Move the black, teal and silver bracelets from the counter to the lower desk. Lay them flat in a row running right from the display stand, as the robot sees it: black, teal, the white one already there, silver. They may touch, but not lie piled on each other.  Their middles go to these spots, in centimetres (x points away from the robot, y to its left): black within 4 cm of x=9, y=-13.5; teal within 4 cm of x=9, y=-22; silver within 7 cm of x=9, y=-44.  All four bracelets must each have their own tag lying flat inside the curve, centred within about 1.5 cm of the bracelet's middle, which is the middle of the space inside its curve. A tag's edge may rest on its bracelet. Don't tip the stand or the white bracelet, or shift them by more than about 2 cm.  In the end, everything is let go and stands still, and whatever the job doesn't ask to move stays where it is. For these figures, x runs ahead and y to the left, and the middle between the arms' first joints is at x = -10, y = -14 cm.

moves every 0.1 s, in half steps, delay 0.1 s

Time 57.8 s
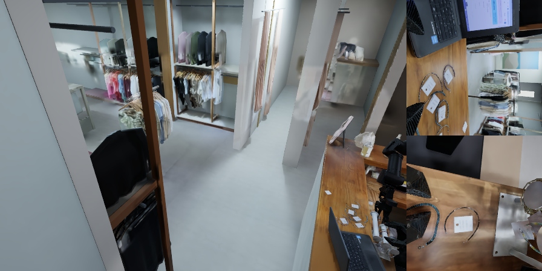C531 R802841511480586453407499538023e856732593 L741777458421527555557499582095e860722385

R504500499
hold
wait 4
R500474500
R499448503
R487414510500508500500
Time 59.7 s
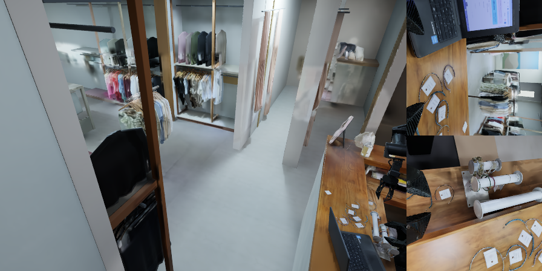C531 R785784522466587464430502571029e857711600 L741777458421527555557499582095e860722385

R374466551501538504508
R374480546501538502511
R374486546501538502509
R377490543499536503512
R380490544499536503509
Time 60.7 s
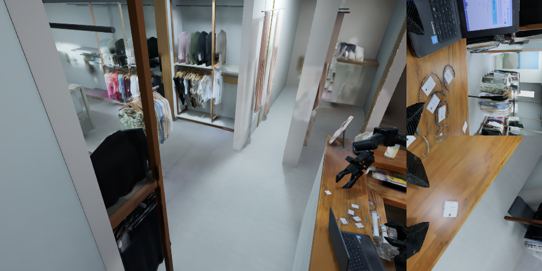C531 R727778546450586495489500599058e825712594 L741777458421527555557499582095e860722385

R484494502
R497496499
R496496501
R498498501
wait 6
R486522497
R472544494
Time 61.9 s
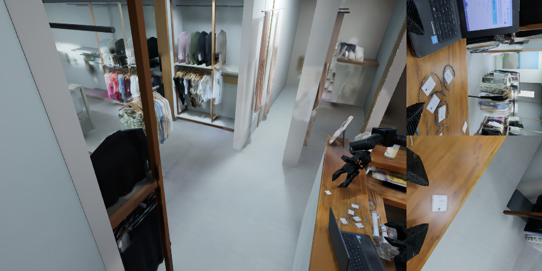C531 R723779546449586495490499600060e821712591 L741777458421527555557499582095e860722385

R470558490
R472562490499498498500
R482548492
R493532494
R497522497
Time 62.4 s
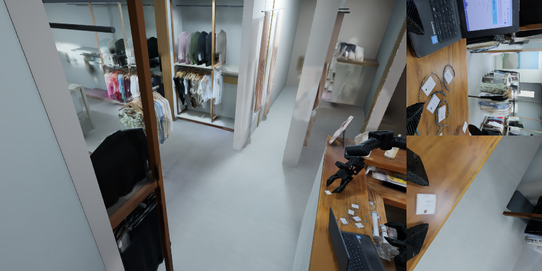C531 R717790545449586495489500599060e816716588 L741777458421527555557499582095e860722385

R497522499
R500516500499500498467
R502508499499500498467
R502504499500500500474
R502502499500500500489
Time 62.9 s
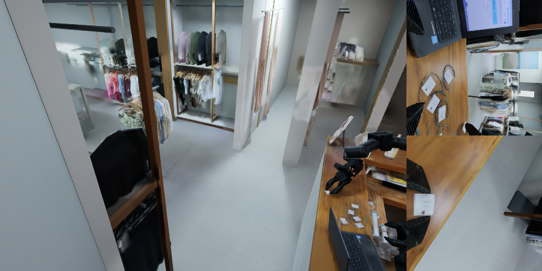C531 R716792545450586495489500599031e815717587 L741777458421527555557499582095e860722385

R503504501
R503504501
R503504501
hold
R503488501
R503472501
R498458501
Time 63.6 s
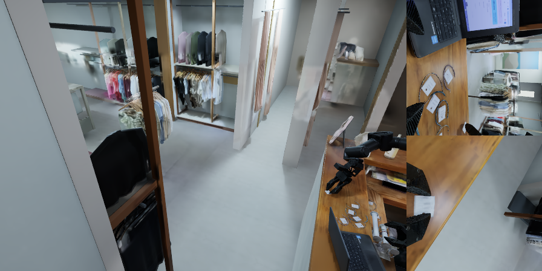C531 R718792544451587494489500599028e815716587 L741777458421527555557499582095e860722385

R492448501
R492464501
R493480503
R496490501
R496492501
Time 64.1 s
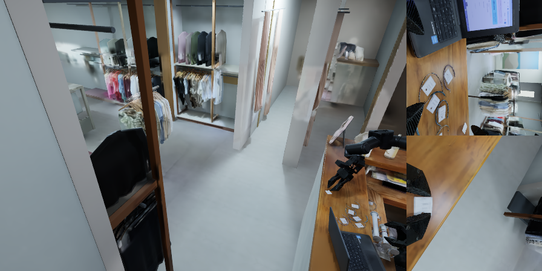C531 R717786545450587495489500599027e815714588 L741777458421527555557499582095e860722385

R496492501
R496492500
R496494500
R497496499
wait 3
R503518503500500500527
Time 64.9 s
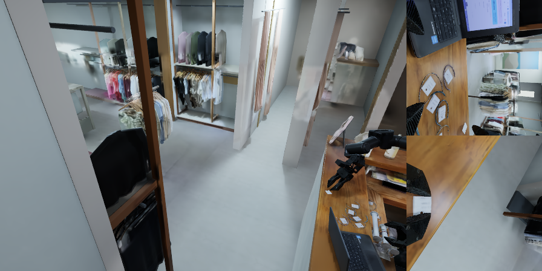C531 R717785545450586495489500599027e815714588 L741777458421527555557499582095e860722385

R509538505500500500527
R512544504499500498526
R512536502499500498514
R504526500500500500507
R504524499
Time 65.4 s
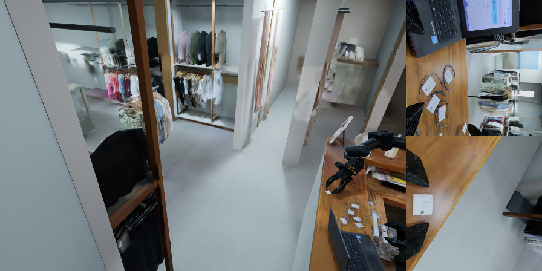C531 R717791545449586495489500599058e816716588 L741777458421527555557499582095e860722385

R504518499501500497468
R504512499501500497468
R502508499499500498475
R503506501499500498490
R503506503
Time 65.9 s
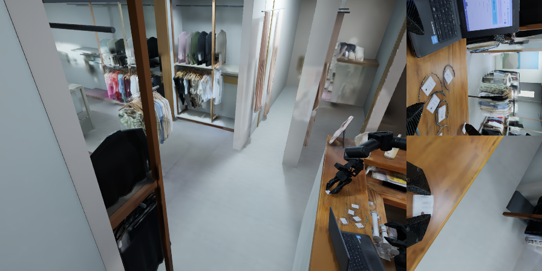C531 R717792545449586494489500599030e816716587 L741777458421527555557499582095e860722385

R503506503
R503506503
R503506503502500499507
R503490503
R503476503
R502462499
R496452500
R494466500
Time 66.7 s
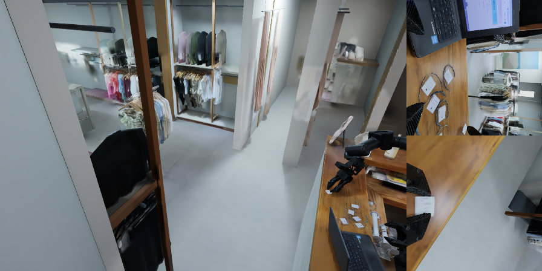C531 R718788545451587495489500599028e816715588 L741777458421527555557499582095e860722385

R494482500
R497492499
R497494499
R497494499
R499494498
R499496498
hold
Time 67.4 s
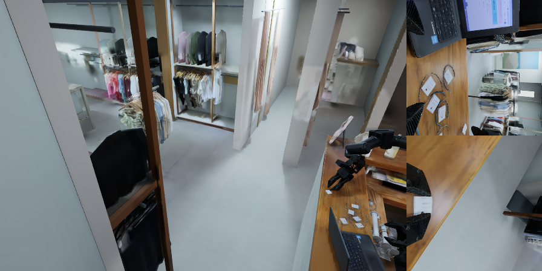C531 R718786545450586495489499599028e816713588 L741777458421527555557499582095e860722385

hold
hold
R498498501498488501514
R499496503498478501500
R499496513502470499500
R501498513502462499495
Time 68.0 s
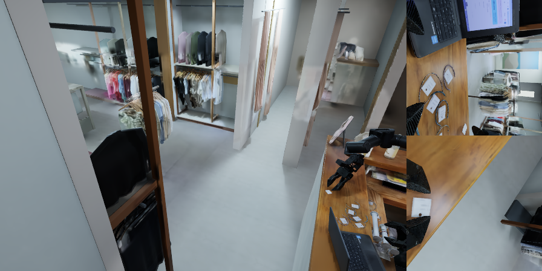C531 R718785545451586486473501596040e816710589 L741777458421527555557499582095e860722385

R502496514502458499495
R502496516502458499500
R502496516502458499500
R502496514503458501500
R502498514503458501506
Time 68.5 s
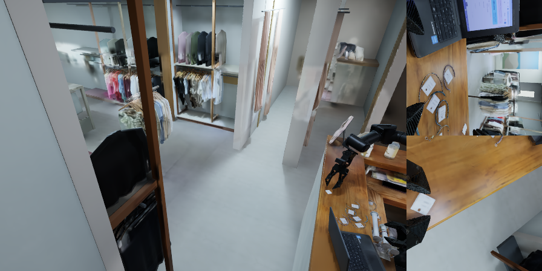C531 R718783546460586467437501578035e816704590 L741777458421527555557499582095e860722385

R502500516502460499506
R502502516504460499507
R501500513504458499505
R500500511502458499506
R499500513502458499505
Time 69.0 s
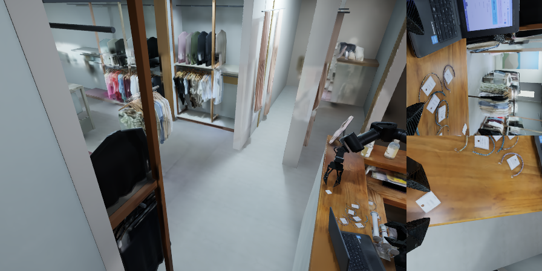C531 R718782549476586455412500547043e813700589 L741777458421527555557499582095e860722385

R501502513502458499506
R500502511500458500505
R500504511500458500507
R502508510502460499505
R500508506501464497505
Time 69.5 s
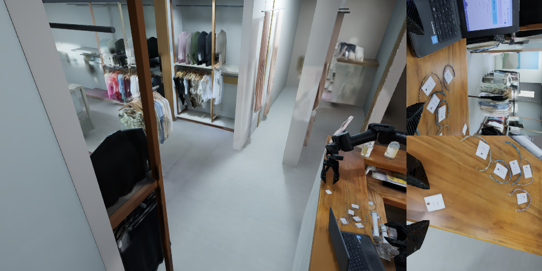C531 R719781552495586449400499508051e806703583 L741777458421527555557499582095e860722385

R500508504501468497500
R498508501500484500500
R497508497
R500506500
R500504500
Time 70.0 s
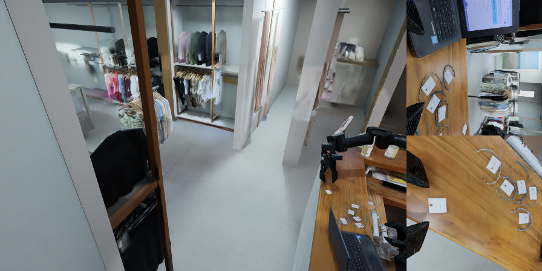C531 R719781552503586450400500494054e800706576 L741777458421527555557499582095e860722385

R501504497
R501504497
hold
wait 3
R499520487
R500538474
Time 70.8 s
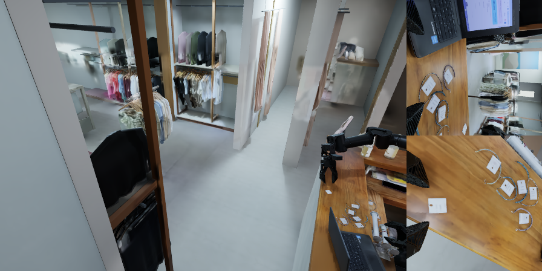C531 R718782552502586450400499495054e800707576 L741777458421527555557499582095e860722385

R504546468
R506544472
R503534481
R504524490
R502518495
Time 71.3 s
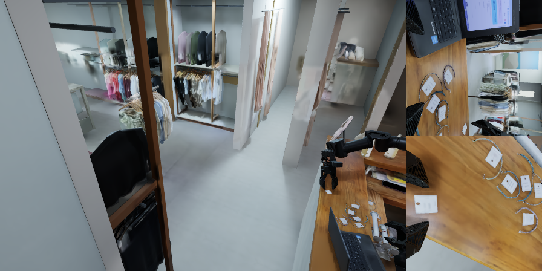C531 R719791546503586449400500494054e799710574 L741777458421527555557499582095e860722385

R501516497
R502510499500498500469
R503504501500498500469
R501502502502500499475
R501506502502500499489
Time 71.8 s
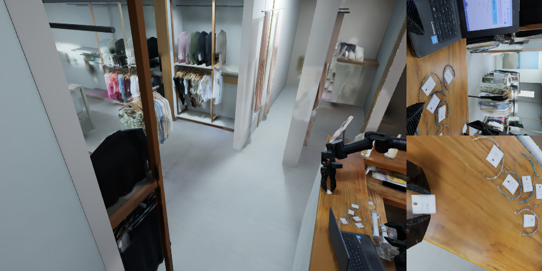C531 R719793545503586449400499493029e798712573 L741777458421527555557499582095e860722385

R503506501502500499494
R503506503502500499494
R503506503501500497494
R503506503501500497504
R503506501
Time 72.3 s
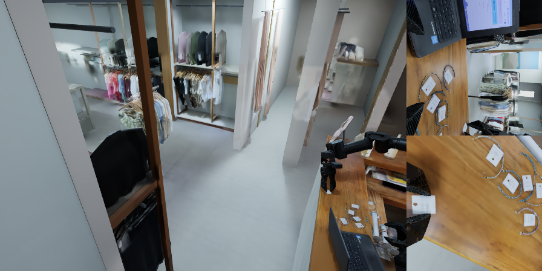C531 R718793545503586449400500493030e798711572 L741777458421527555557499582095e860722385

R503506503
R503506503
R503506501
R503506503
R503506503
R505506502
R505506502
R503506501
R503506501
R505506502
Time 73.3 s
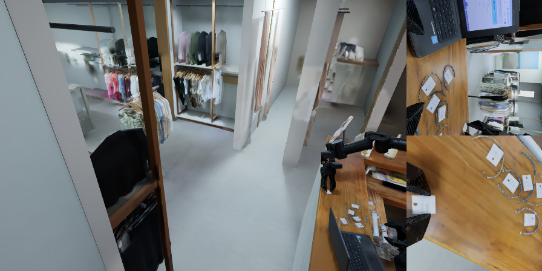C531 R718793545503586449400500493030e798711572 L741777458421527555557499582095e860722385

R505506502
R504506500
R504506500
R504506500
R504490500
R505474502
R503460501
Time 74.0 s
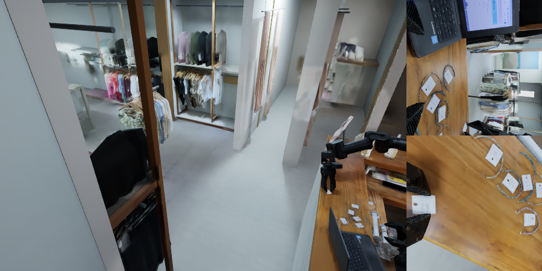C531 R720792545504586450400501493030e798711573 L741777458421527555557499582095e860722385

R495450504
R494464502
R496480501
R498492501
R498492501
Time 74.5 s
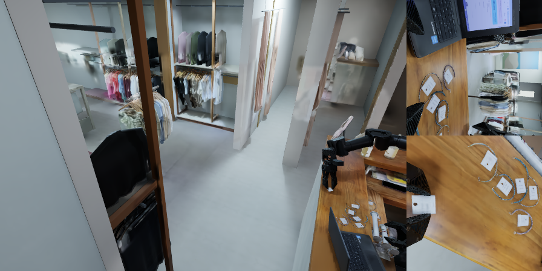C531 R719787545504587450400501493030e799708575 L741777458421527555557499582095e860722385

R496492500
R497492499
R498492501
R497496499
hold
hold
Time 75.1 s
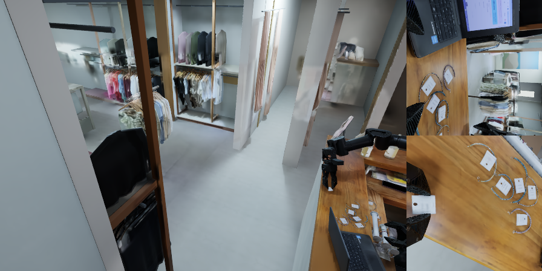C531 R719786546504586450400501494030e801707577 L741777458421527555557499582095e860722385

hold
hold
R530498490500504500500
R560498482500508500500
R596496481500512500500
R616494477500516500500
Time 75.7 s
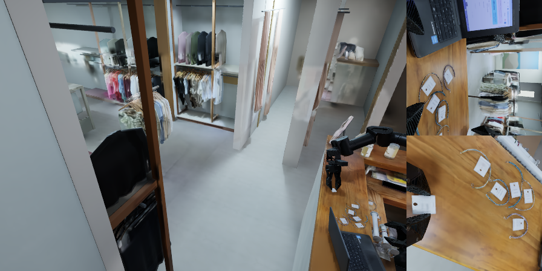C531 R729786541500586449400500500030e810704585 L741777458421527555557499582095e860722385

R627494472500516500500
R624494471500516500500
R626494471500516500500
R625494469500518500500
R625496469500518500500
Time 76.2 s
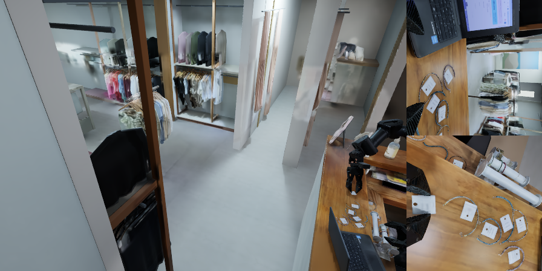C531 R759784533491586450401500517030e836699599 L741777458421527555557499582095e860722385

R625496467500516500500
R622510466499516498500
R619524465499516498500
R606560464499514498500
R591584463497512499500
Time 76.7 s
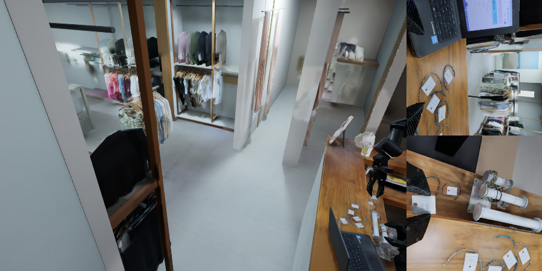C531 R787789525482586453405497531030e855701602 L741777458421527555557499582095e860722385

R568610466498508494500
R546622471497504493500
R527630476
R521632478
R520626479
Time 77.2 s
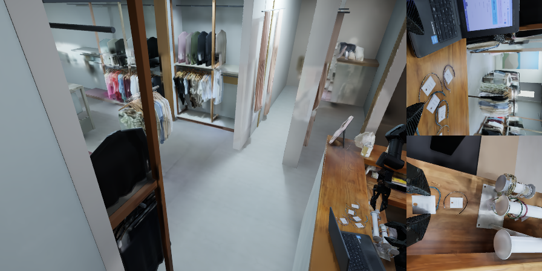C531 R794818519481586453406498535030e854713600 L741777458421527555557499582095e860722385

R518622480
R515594483
R514568486
R507542491
R507532495
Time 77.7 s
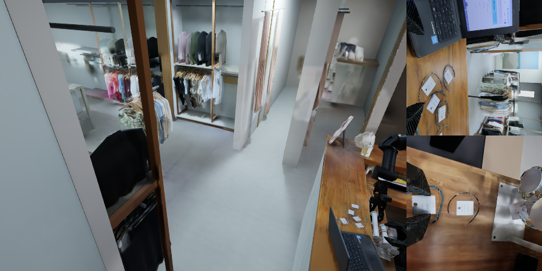C531 R796839516482586452406500535030e847724596 L741777458421527555557499582095e860722385

R506520498
R506512498
R504506499500500500514
R504504500500500500508
R504504500500500500505
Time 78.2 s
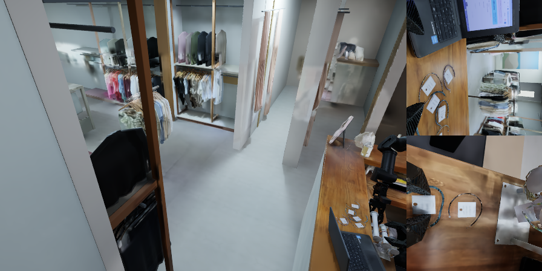C531 R796841515482586452406500535037e846726595 L741777458421527555557499582095e860722385

R504504500
R505504502
hold
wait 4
R502478506
R506456510
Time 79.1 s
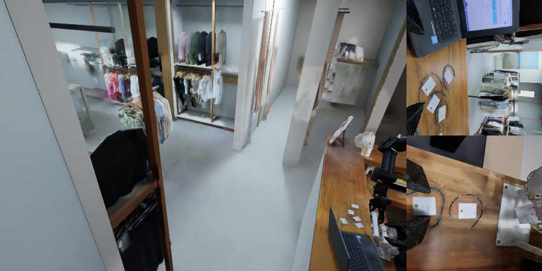C531 R797840516483586452406501535037e850724596 L741777458421527555557499582095e860722385

R521450541501504502511
R537458569501508502511
R552462591502510499518
R552460598502510499514
R552460602502510499519
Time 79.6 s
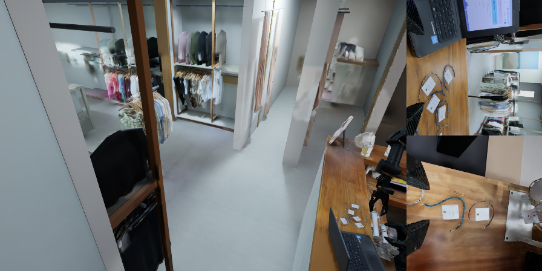C531 R807829532481586453408500539054e867713598 L741777458421527555557499582095e860722385

R553460599500512500514
R553460599501512502519
R555462603503512501514
R553462604504512499520
R551462605504512500514
